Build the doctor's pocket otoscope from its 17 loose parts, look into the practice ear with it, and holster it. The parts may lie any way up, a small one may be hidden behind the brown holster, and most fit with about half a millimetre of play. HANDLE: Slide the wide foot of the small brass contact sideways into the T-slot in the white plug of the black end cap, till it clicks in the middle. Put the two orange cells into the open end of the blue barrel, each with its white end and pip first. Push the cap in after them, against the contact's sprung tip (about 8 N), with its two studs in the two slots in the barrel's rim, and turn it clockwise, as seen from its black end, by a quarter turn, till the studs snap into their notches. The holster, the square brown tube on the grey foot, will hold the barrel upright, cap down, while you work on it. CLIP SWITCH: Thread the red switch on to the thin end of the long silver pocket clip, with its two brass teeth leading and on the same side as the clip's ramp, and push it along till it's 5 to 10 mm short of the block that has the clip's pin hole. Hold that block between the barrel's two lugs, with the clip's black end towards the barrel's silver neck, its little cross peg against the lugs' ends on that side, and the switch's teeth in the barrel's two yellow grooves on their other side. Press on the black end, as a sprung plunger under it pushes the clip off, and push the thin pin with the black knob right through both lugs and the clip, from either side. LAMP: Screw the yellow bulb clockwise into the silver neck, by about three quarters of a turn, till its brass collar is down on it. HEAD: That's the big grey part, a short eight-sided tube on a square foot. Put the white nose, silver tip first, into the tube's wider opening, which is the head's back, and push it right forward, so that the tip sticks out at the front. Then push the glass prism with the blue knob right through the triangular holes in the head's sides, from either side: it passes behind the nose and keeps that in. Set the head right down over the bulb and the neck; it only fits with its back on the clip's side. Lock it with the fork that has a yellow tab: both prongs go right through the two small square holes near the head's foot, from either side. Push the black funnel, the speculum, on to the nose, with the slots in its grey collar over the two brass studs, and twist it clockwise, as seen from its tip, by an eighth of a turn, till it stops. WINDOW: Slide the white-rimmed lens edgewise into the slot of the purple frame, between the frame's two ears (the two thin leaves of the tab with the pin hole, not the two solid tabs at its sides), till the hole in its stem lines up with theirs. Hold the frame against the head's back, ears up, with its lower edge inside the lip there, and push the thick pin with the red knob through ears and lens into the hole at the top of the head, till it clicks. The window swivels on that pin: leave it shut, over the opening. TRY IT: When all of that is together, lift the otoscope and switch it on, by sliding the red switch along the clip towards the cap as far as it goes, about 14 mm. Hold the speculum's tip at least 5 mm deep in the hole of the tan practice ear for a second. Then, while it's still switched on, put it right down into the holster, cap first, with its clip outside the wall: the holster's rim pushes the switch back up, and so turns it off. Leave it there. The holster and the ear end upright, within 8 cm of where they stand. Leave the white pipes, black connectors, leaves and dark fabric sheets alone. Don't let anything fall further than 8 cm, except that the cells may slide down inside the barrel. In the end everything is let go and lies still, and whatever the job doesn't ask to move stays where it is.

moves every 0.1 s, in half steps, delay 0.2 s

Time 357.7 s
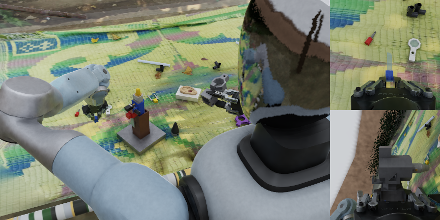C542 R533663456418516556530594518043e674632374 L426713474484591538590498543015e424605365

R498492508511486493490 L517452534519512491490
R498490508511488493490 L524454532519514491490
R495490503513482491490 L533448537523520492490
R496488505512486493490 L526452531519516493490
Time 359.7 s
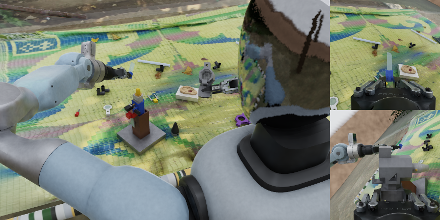C542 R527658453405530509528567569043e667637387 L464671492546557569589471465015e417600352

R493492502513482491490e488466540 L547460475511528497490
R494488505510486495490e492462533 L535468481509522499490
R498490508511486493490 L532476476506522500490
R494492505514480490490 L542470465507530498490
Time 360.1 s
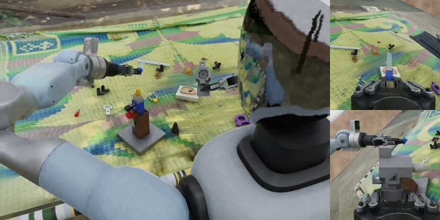C542 R526657453406535500522560577043e663636393 L473664488559551563580472448015e417599351

R493490504511486493490 L532476476506522500490
R496488507511486493490 L527480473506522502490
R494492500513480491490 L539480455504532499490
R494488505510486495490 L526484470502522499490
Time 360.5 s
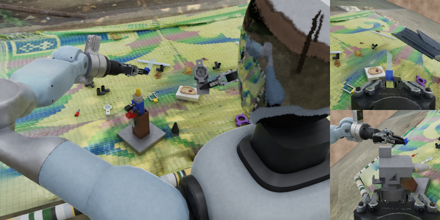C542 R525656453409541492516552584043e661629400 L481661481569549553570473433015e417598352

R494490505511486493490 L523488467502520501490e499506502
R495494503514480490490e475462534 L532488449503532503490e501506504
R493488504510486495490 L523488465502522501490
R496490507511486493490 L517492465502522501490
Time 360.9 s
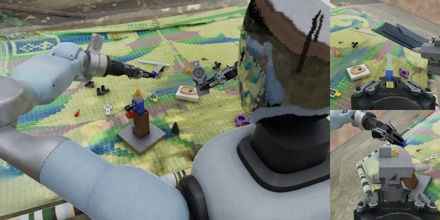C542 R525655453413547484508544589043e657623406 L488658472579549538555474420015e418598353

R495494503514480490490 L521494444499532502490
R491486503510486495490e478466523 L515496465499520502490
R494488505508488494490e482460518 L509496471499518504490
R499494504511486493490 L510498459499524504490
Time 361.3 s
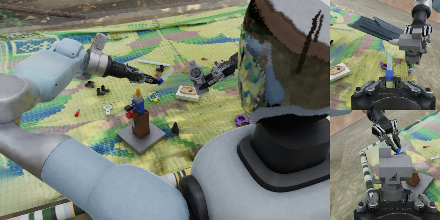C542 R523654452418553478499537593043e652619411 L493658462584549522539474412015e419598355

R493488504510486495490 L511498464499522504490e505504510
R497494503506492495490 L504498480499512502490e501508504
R497494503505494497490e489466509 L513492491500508500490
R498496501505492497490e489460507 L517492493500508500490
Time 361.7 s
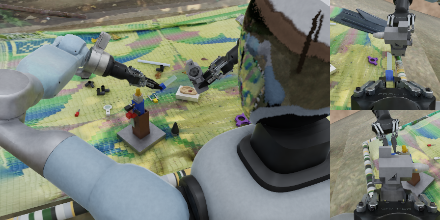C542 R523653453423559474492531595043e648613415 L495658455585552509526473407015e420597357

R498496501506492495490 L519490493500508500490
R497496503505494497490 L514490496499508502490
R497494503505496497490 L514492496499506502490
R499496502503496497490e490470505 L514492496502506501490
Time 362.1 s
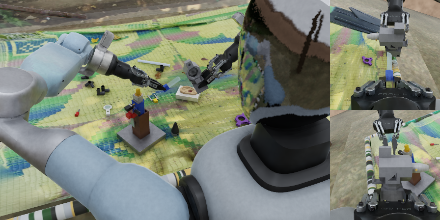C542 R523653453426561472487528595043e646608417 L498657452585552504521472406015e422597359

R498494499503494497490e488466505 L512492495500506500490
R499498502505496497490 L514492496499506502490
R497496503 L506494500
L502494501
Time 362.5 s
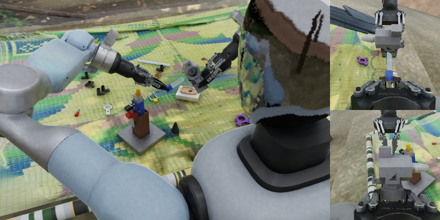C542 R522652453428564471485526595043e644604418 L501657451585553499517471406015e423597361

L500496500
L500496500
L500496500
L500496500
L500496500
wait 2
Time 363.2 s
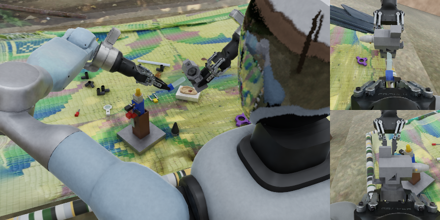C542 R522652453429564471484525595043e644603418 L502656451585553499517472406015e424596362

hold
L501498504502502501490
L502498507502506501490
L505498506
L501502504
hold
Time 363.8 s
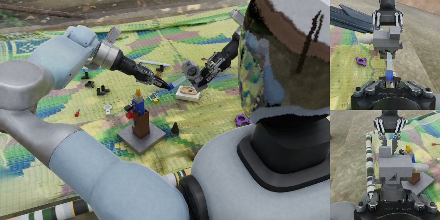C542 R522652453429564471484525596043e644603418 L502655452584554497514472405015e425596363

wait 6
L502500501
hold
L504498501
L504498501
L504498501
L504496501
L504496501
L504496501
L506496502
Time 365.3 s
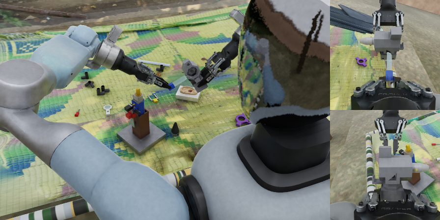C542 R522652453429564471484525596043e644603418 L502656452584553497514473405015e425596364

L506496502
L506494502
L506494502
L510492503
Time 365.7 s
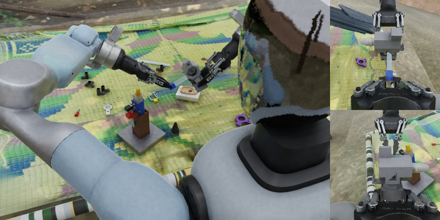C542 R522652453429564471484525596043e644603418 L503655452584553497514472405015e425596364

L511492504
L512492502
L512492502
L514492502
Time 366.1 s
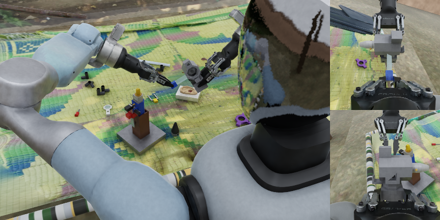C542 R522652453429564471484525596043e644603418 L505654453584553497515473405015e426596365

L514492502
L512492502
L514492502
L512492502
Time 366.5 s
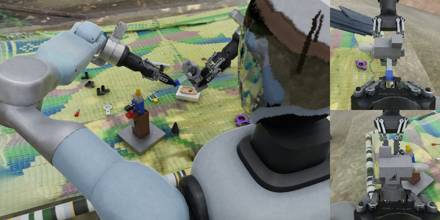C542 R522652453429564471484525596043e644603418 L507653454584553497514473405015e427595366

L512492502
L514492502
L514492502
L512492502
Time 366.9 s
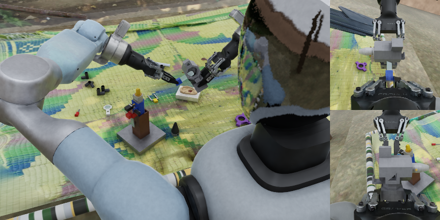C542 R522652453429564471484525596043e644603418 L509652454584553497515472405015e427595366

L514492502
L512492502
L512492502
L514492502
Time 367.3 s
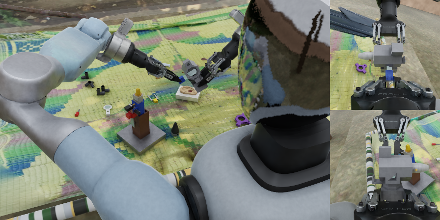C542 R522652453429564471484525596043e644603418 L511651455584553497514473405015e428594367

L514492502
L512492502
L514492502
L514490502
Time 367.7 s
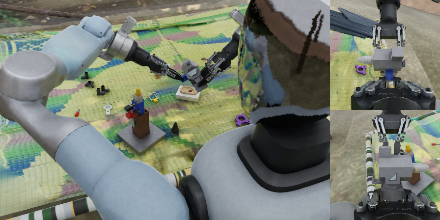C542 R522652453429564472484525596043e644603418 L513650456584554497515472405015e429594368

L513490500
R499500496 L500500500500500500490
R499500496
R499500496
R499500496
R499502498
R500502500
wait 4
L500500500500500500514
L500500500500500500509
L500500500500500500507
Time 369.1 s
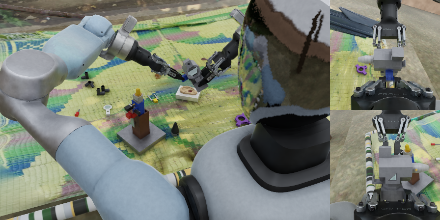C542 R523652453428564472484525596043e644603418 L513650456584554498515472405016e429593368

hold
hold
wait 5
R505508504502498499490 L470500497503504505539
R510514507507492498490 L440502492508510509539
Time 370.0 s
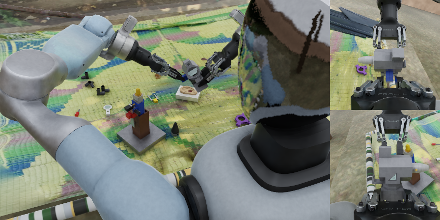C542 R522652453429564471484525596043e644603418 L513650456584554498515472405024e429593368

R510514507507492498490 L439500500508506509528
R510514509507490498490 L465514504512512514509
R511516512507488496490e483476507 L486524504517522520500
R512518514510488495490e481472509 L500528506518524522500
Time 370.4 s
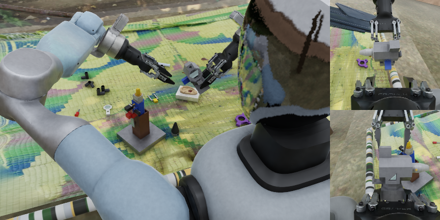C542 R524655454431566470480521596043e643603418 L504651455580559495511478403062e430592368

R516518515512488495490 L500528506519524520500
R517518514510488495490 L503528505519526520500
R515518513510486495490 L505530506519526520500
R513516512509486497490 L506528506519526519500
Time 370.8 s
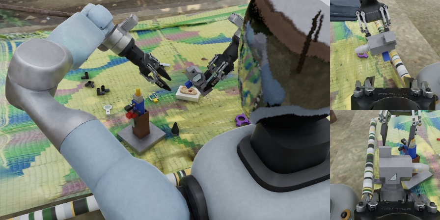C542 R528659456436570469471516594043e640600420 L502657456569572491495492400062e434589372

R512518514509488497490 L505530506519528519500
R514520515510488495490 L505530504518528518500
R515520511510486495490e483484507 L508530502518528516500
R515520511510486495490e484482505 L508530502518530516500
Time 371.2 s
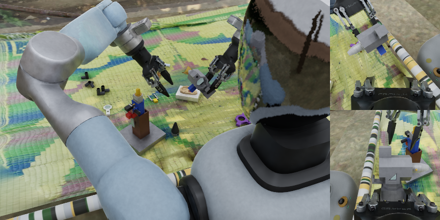C542 R531663458441574468463510592043e637599422 L503664457556582490475504403062e439587375

R515518513510488495490 L508530502518530516500e528476511
R512518514509488497490 L510530503518530516500e526476510
R515518513509488497490 L502532501518530518500
R515520513510488495490 L506530500517532514500
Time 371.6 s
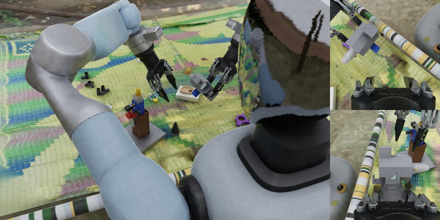C542 R534668460447578467454506589043e634597423 L504670459543590491454513412062e444584378

R515522511510486495490e484484505 L508530500517532514500
R514520510510486495490e482482505 L508530500517532514500
R516518515510488495490 L509530499517532514500
R514516517510488495490 L508530500517532514500
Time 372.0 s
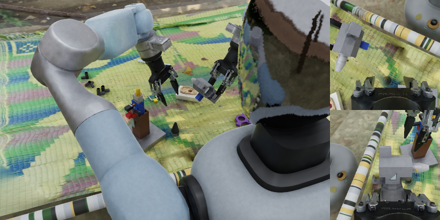C542 R537673462453582468445502584043e631596424 L504676460531595495434518427062e447582379

R514520515510486495490 L509530499514532515500
R513520512509486497490 L509532499514532515500e494522506
R515520511509488497490e487484502 L508532500517532514500e484530504
R515522511510488495490e485480502 L516532496514532509500
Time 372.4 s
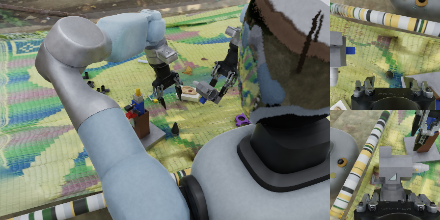C542 R540676465458586470437497578043e629594425 L504682461520598502417517447062e449581380

R515518513510486495490 L516532496514534510500
R513518512510486495490 L513532498515532513500
R514520515510488495490 L514534496515532513500e490530505
R513520512510486495490 L512536495512534514500e488536507
